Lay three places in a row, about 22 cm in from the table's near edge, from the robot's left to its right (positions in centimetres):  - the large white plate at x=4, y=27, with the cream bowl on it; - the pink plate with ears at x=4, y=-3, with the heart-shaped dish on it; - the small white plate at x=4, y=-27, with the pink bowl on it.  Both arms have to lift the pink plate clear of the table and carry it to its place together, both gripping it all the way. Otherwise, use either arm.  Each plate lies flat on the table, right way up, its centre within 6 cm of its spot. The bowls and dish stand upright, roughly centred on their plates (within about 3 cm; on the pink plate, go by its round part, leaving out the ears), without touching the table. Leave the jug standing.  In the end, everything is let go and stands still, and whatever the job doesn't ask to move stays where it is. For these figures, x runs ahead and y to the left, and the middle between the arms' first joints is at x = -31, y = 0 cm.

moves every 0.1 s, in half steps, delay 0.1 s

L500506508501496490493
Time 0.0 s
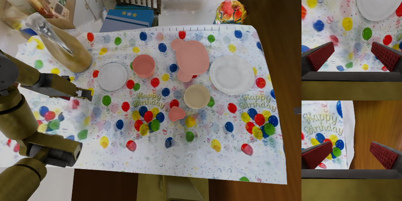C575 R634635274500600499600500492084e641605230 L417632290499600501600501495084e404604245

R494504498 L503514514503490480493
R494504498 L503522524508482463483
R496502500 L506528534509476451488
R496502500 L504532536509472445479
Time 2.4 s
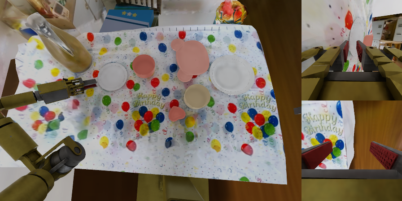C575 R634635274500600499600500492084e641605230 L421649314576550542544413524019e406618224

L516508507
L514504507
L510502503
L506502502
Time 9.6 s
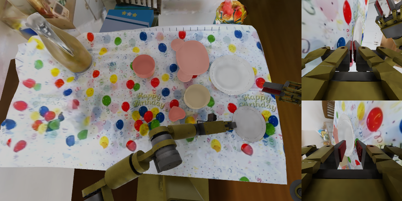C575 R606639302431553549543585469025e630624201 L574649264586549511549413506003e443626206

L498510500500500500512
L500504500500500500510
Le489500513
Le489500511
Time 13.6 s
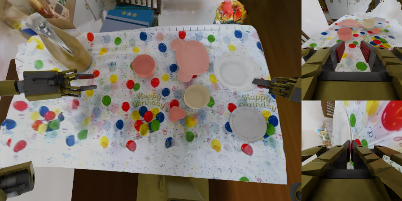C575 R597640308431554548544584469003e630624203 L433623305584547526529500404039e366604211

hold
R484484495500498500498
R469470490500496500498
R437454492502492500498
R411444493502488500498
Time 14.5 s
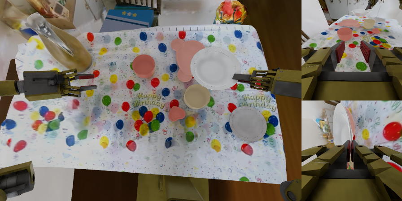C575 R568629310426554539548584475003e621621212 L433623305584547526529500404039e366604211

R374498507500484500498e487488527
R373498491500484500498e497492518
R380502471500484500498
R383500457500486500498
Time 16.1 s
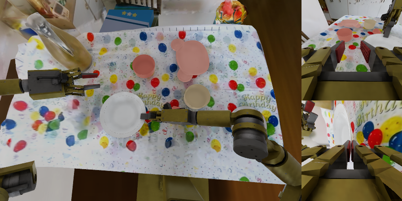C575 R479642271416554509553584495003e604620213 L438624307584548526530500404039e368606213

R496536496 L604498528
R500526498e525498513 L610500530
R500514500500500500514e527496519 L598524527e564526532
R504508500502500500514 L583546523e565530520
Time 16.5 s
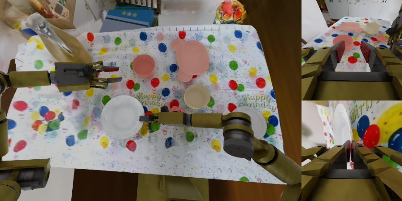C575 R478648271416553508553585495003e606621213 L460624314584548526530500405039e376609220

R502502500500500500512 L559542515
L534534506
L514518503
L504504500
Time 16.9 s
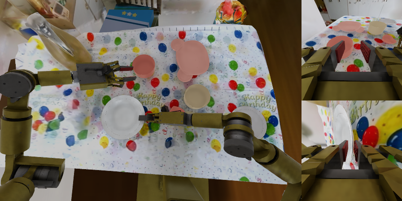C575 R478648271416553509553585496015e607621214 L471632317584547526529500404039e385613223

hold
hold
R516490499 L514510505
R534480496 L529520510
R542462496 L543530514
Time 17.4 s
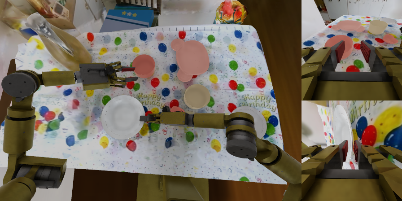C575 R480647270416553508553585496015e609621214 L473634318584547526529500404039e387614223

R546450497 L553538515
R560428507 L545530511
R575412516 L530520506500502498500
R590432539502504498500 L524516507
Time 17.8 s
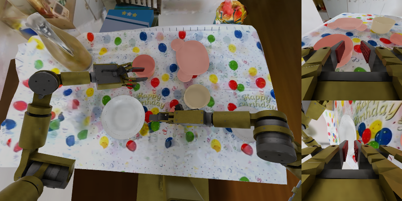C575 R492634270416553508553585495015e617620216 L482641321584547526529500404039e393615225

R603456556 L520514507
R610478564500504498506 L514510503500500500460
R610496572500506496506 L508504502500500500460
R610500572500506496506 L504502500500500500473
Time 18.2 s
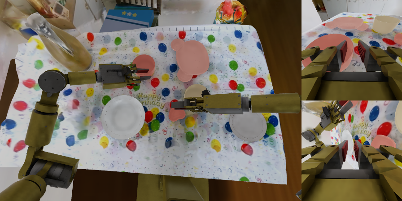C575 R514625282417554510554584494017e630615223 L485644322585547525529500404017e395616226

R612500570 L502500500500500500493
R616500564498504498500 L500500500500500500495
R618502559498506498500 L500500500500500500495
R621500553498512494500 L500480500500500500495
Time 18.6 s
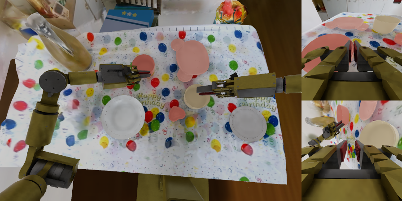C575 R538625295418556512555583492020e643610225 L486644322585547525529500404005e395616227

R625500547497518490500 L500460500
R626500537497522486500e541490486 L500454502
R628502529495524484500e537492482 L500454502
R626498525495524486500 L500474500
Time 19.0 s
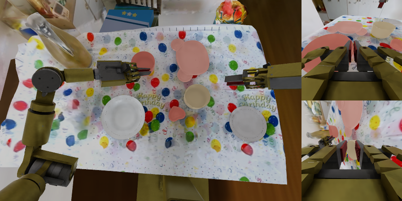C575 R566626305425563521560578482020e655606223 L486636322585547525529499404005e395615228

R627500519495526486500 L500494500
R625502515497524486500
R623502513497522486500
R591500511495518488500
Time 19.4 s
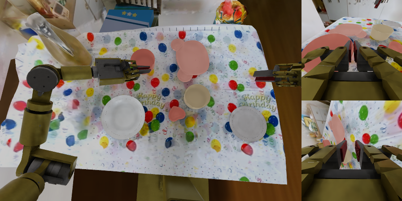C575 R593626308437571532563570468020e664603219 L486634322585546526529500404005e395614229

R561500509498512492500e510494495
R530500504e498502498
R506500502
hold
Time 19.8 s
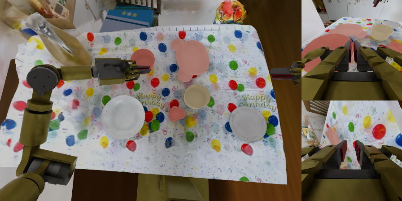C575 R605626310444574536564567461020e668601217 L486634322585546526529500404005e395614229

hold
L510480493500504500495
L519462487500508500495
L541434478502514500495
L558412467502518500495
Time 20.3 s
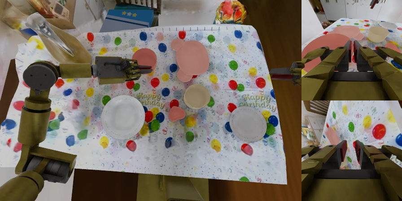C575 R605626310444574536564567461020e668601217 L489629320586547522525499403005e395612232

L584430463502520500495
L608456460502524500495
L620478457500524500495
L622492459500520500495
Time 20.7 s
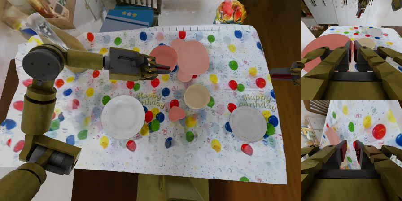C575 R605626310444574536564567461020e668601217 L509616311588547508509500400005e403607242

L619498451500520500495e583492521
L619498445500520500495e583492517
L617494437500516498495
L608496430500512500495
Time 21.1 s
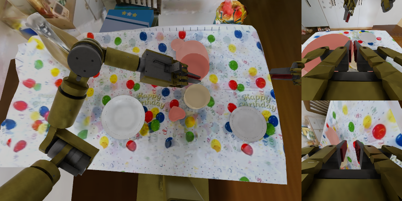C575 R605626310444574536564567461020e668601217 L535616300588547495494500400005e420605246

L604500422500508500496
L601498416
L597498410500504500496e533508488
L593500407500506500496e526500497
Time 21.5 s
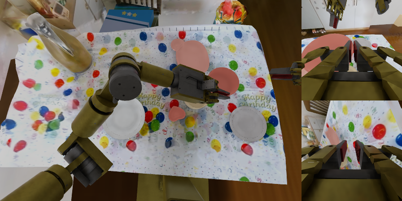C575 R605626310444574536564567461020e668601217 L558616284588547491490499401005e432607244

L589508409
L591504411502504500496
L587532415500506498496
L582558425e538510472
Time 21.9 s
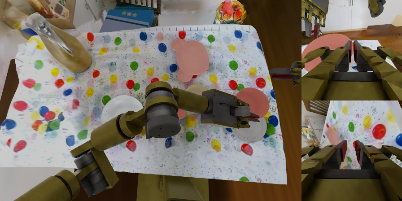C575 R605626310444574536564567461020e668601217 L578617265588547488486500401005e441608240

L565580444500504500496e525512475
L548596461
L527576478
L511554487
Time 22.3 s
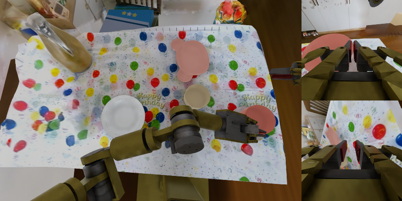C575 R605626310444574536564567461020e668601217 L590635254587547486484500401004e447611234

L506538496
L500526498
L500516500500502502525
L500506500500502502525
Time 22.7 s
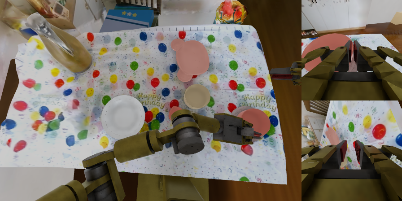C575 R605626310444574536564567461020e668601217 L592642253587547486484500401006e447613231

L500502500500500500520
L500500500500498498505
hold
hold
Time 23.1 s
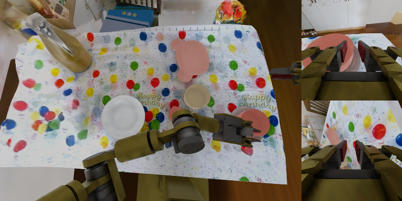C575 R605626310444574536564567461020e668601217 L592642253587547486484501401027e448613231

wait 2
L500478500
L500456500
L484436507500502502500
L469422516
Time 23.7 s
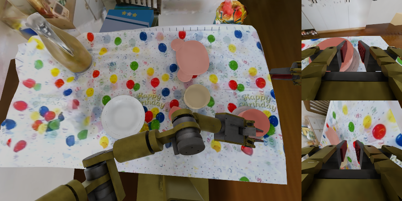C575 R605626310444574536564567461020e668601217 L591636253587547485484500401027e447612233

L440428533502502504507
L410440545502502506507
L395464554502502506510
L387490556502504506507
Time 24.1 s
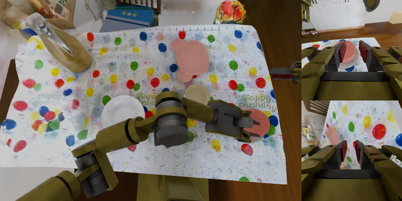C575 R605626310444574536564567461020e668601217 L576622260585550484482500402033e439608241

L385498559502502506506
L385500561500500506500
L385506559500502506500
L385512561502502508500
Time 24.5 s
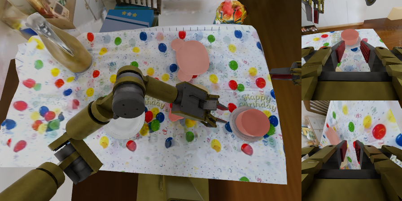C575 R605626310444574536564567461020e668601217 L551622272582554482479499402038e423605247

L399536552502502506500
L410560545500502506500
L438556530
L463542520500500502500
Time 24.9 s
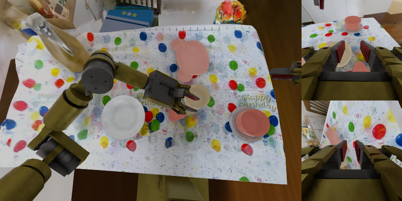C575 R605626310444574536564567461020e668601217 L530629282579558481477500403038e410603248

L482524509
L494506502
hold
hold
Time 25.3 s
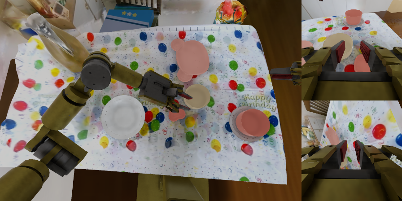C575 R605626310444574536564567461020e668601217 L527634284579559481476500403038e409604247

hold
L518514495
L534530492
L539534488
L541536488500498502500
L533530490
